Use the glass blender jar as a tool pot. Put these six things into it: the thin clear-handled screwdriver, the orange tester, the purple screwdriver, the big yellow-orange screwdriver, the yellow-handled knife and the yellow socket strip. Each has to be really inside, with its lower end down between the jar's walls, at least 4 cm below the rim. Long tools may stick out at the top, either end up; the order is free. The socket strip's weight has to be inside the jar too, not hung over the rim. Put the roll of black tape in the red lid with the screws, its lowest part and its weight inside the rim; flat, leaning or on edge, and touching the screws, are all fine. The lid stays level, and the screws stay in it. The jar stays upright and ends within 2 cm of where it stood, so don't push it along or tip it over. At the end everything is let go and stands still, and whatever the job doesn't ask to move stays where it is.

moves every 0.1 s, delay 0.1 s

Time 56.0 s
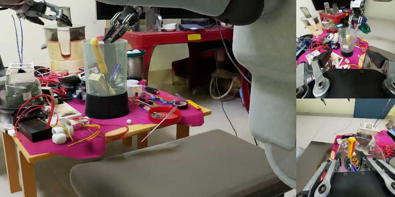C517 R468535529443565450432498573040e590489524 L440520492542546578588499453101e457488357

hold
hold
hold
hold
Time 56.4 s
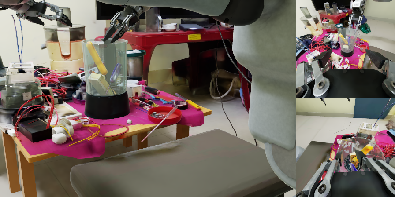C517 R468535529443565450432498573040e590489524 L440520492542546578588499453101e457488357

hold
hold
R505489505
R510477510
R522476513505498500500
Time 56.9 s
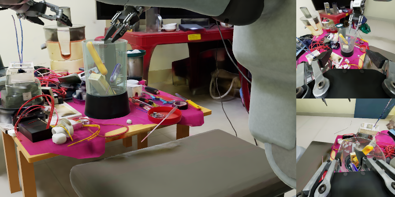C517 R469533529444565449431498573040e591488525 L440520492542546578588499453101e457488357

R531482511509495500500
R530490505509494499500
R529498500511491499500
R533505500513489498500
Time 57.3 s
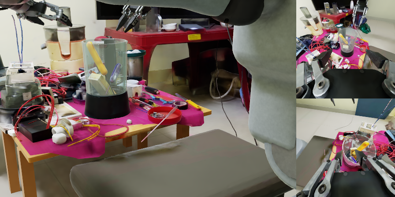C517 R482527534448572454426489566040e600482528 L440520492542546578588499453101e457488357

R524505500509493498500
R523508499509492498500e516484501
R528514499512489498500e519482501
R522511502509493498500
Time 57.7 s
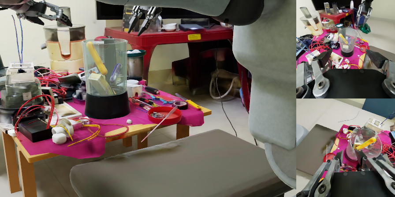C517 R491530534455579458419483556040e606478529 L440520492542546578588499453101e457488357

R521514501509493497500
R525519500512489497500
R519513500509492498500
R518515500508492498500e511487499
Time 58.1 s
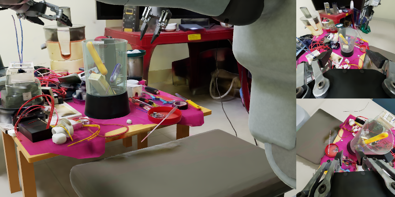C517 R500536535462586465412479544040e612474529 L440520492542546578588499453101e457488357

R523520501511490497500e513484498
R521516502509493497500
R520516500509492498500
R523521501511489498500
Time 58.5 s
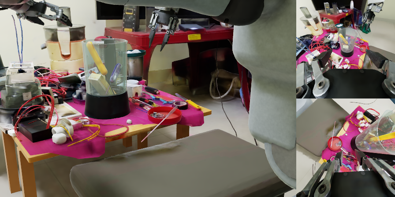C517 R508543536469591473407477529040e617470529 L440520492542546578588499453101e457488357

R519517500508492497500
R519517499508491497500e507487497
R523520502511489497500e511485496
R521517501508492497500
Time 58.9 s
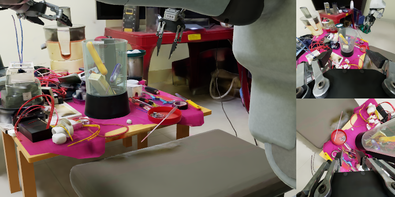C517 R517552538476596483403478513040e621467529 L440520492542546578588499453101e457488357

R520517499508492498500
R522520502511489498500
R519517499508492497500
R519517498507491497500
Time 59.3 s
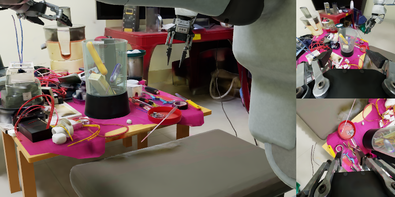C517 R525559538481598491402481499040e625465528 L440520492542546578588499453101e457488357

R522520502511489497500
R519517500508492498500
R519517497507492498500
R523520503510489497500
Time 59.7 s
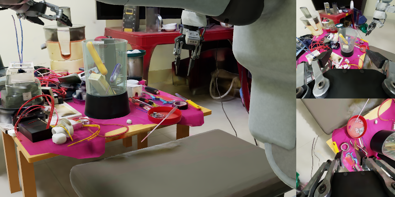C517 R531565540484599501402484486040e628465528 L440520492542546578588499453101e457488357

R519517499507492497500
R517516497506492498500
R517515502508491498500
R520517500508492497500
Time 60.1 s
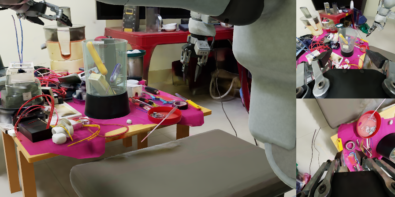C517 R540573542488598512405492471040e632465528 L440520492542546578588499453101e457488357

R510510497504495499500
R508508498503496499500
R508507501504495499500
R510508499504496499500
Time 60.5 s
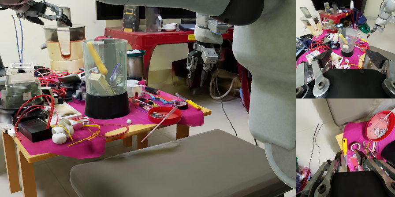C517 R544577542489598518407496464040e634466528 L440520492542546578588499453101e457488357

R508507499503497499500e507506501
R506506499502497500500e506506501
R504505499502497500500
R505504499502497500500
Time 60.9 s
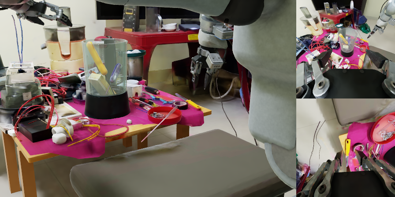C517 R547579542489597521408498460040e636467528 L440520492542546578588499453101e457488357

R505504499503497499500
R504503500502498500500
R502502499
hold
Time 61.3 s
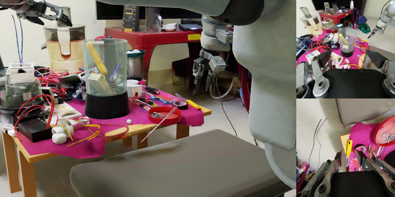C517 R549581542489597523410500457040e636467528 L440520492542546578588499453101e457488357

hold
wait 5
R494512500500507499500
R489525500500513499500
R490532503500509499500
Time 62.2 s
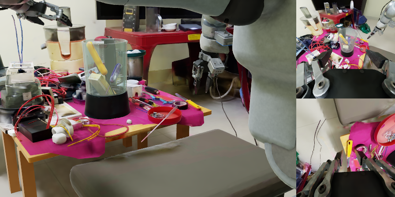C517 R547586542491597524406500465040e634470529 L440520492542546578588499453101e457488357

R495532509500503500500
R498524509e495519504
R500517506e497515503
R498508503
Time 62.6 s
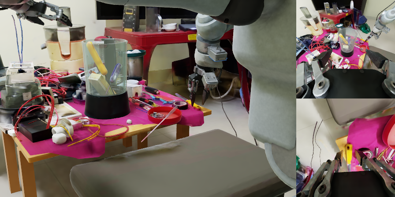C517 R546596544492597524405500468040e628476531 L440520492542546578588499453101e457488357

R498504503
R498502502
R499501501
R499500501500500500460
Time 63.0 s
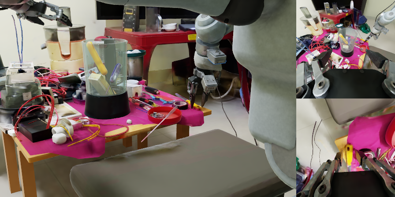C517 R545597545492597524405500468040e628477531 L440520492542546578588499453101e457488357

R499500501500500500460
R499500501500500500471
R499500500500500500480
R499500500500500500479
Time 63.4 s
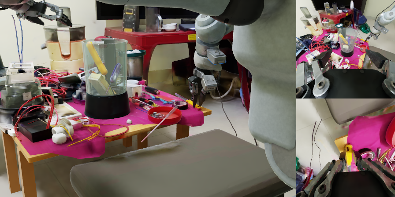C517 R545597545492597525405500468021e629476531 L440520492542546578588499453101e457488357

R499500500500500500479
R501487496
R502474492
R502458488
R502452486
R501468491e513492497
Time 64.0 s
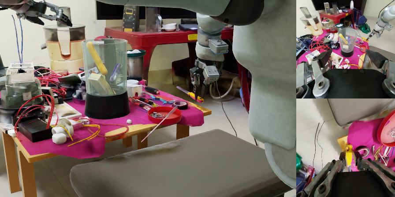C517 R547586542493597524405501469021e631472530 L440520492542546578588499453101e457488357

R499488496e507501500
R501500498
hold
hold
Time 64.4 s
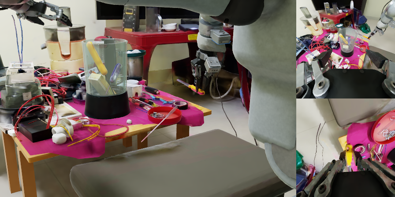C517 R547581540492597524405500468021e634470529 L440520492542546578588499453101e457488357

hold
R492488496498501501490
R485478493496503503490
R473463493494504505490
R469456492492505506490
R465452492492505507490
